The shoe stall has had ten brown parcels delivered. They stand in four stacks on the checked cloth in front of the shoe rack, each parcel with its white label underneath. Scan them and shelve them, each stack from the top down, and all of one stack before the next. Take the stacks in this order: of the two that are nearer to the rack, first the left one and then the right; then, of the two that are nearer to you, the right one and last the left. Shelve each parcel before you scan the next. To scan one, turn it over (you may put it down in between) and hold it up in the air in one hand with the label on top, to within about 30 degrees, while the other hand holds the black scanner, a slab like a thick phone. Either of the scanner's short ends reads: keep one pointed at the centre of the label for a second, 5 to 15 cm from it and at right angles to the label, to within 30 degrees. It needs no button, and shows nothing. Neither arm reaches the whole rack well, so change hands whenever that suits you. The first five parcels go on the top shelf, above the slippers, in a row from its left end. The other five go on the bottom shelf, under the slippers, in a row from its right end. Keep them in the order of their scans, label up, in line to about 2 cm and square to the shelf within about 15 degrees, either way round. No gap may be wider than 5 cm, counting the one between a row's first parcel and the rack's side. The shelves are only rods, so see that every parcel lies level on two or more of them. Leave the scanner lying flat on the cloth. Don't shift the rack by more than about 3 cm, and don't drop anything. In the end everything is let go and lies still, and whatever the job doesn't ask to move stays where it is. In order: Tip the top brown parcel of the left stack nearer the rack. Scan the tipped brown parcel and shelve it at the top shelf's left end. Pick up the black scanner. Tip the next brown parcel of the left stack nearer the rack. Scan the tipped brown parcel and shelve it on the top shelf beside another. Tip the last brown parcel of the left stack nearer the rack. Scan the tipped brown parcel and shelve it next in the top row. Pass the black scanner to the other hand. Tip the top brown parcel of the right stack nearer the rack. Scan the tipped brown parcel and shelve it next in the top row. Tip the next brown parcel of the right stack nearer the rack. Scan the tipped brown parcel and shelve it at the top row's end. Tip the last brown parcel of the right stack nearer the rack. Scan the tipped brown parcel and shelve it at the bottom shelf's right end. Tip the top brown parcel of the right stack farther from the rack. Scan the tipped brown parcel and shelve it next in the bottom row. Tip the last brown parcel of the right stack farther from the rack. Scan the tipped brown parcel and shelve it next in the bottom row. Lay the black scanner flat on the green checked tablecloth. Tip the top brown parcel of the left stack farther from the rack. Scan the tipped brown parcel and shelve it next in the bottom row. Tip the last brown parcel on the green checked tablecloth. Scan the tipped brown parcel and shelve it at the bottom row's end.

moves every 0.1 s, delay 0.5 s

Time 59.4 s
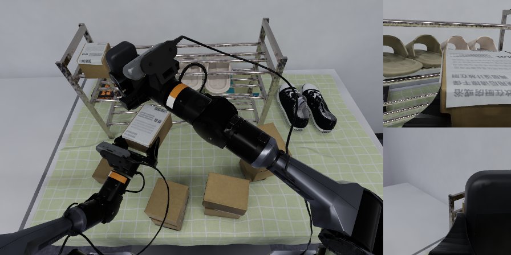C555 R462569341421502561561499579062 L462628338540486591592500460077

R507498499 L497495505501498501490
R514497499500501500490 L493490509502495502490
R526495497500503500490 L488480518503490502490
R536492496500504500490 L483473524503486503490
R537491498500504501490 L483473524503486502490
R538492498501504500490 L483471523501486502490
R538496496501504500490 L483469522500486501490
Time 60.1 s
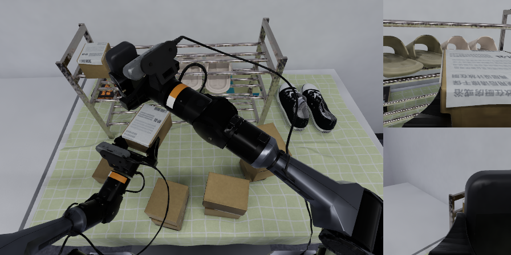C555 R462570340420502560560499580062 L462627339538485591592501461077

R539498495501505500490 L483466523499486501490
R528498497501504500490 L488476516499491500490
R529498496501504501490 L491475514498493499490
R534499494501504501490 L493470514497493498490
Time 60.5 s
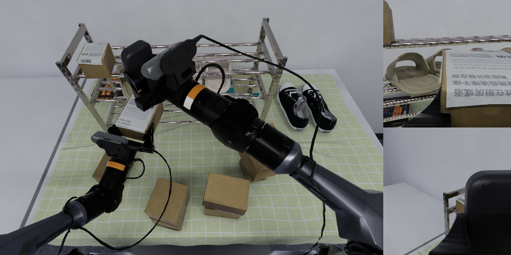C555 R473567339422502563563499578062 L456619347524482595597505476077

R538501493500504500490 L493464516497492498490
R541501492501505501490 L496467523497494497490
R543503489501505501490 L499473529497497497490
R534504492501504500490 L502483527497499498490
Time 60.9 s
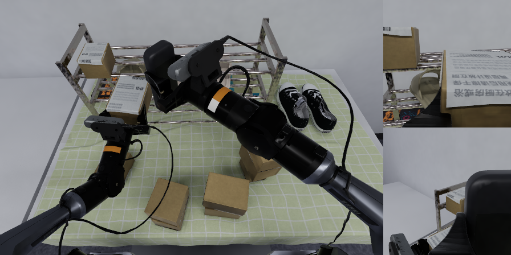C555 R483566336425502566566499575062 L451610353511482598599505489077

R525503494501503500490 L502497533497499500490
R518503496501503500490 L502505539
R515504497 L502506540
R510503499 L502506539
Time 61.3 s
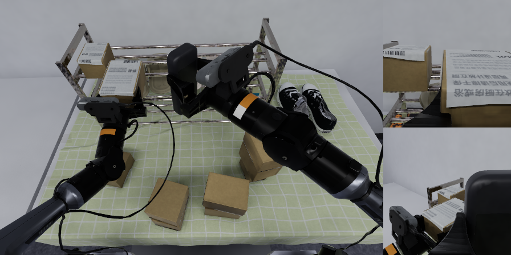C555 R496567333428502569569500572062 L450597359502483599600501498077

R506502501 L502503535
R504501502 L501502531500501500490
R503501502 L501502525
R503501502 L501503520
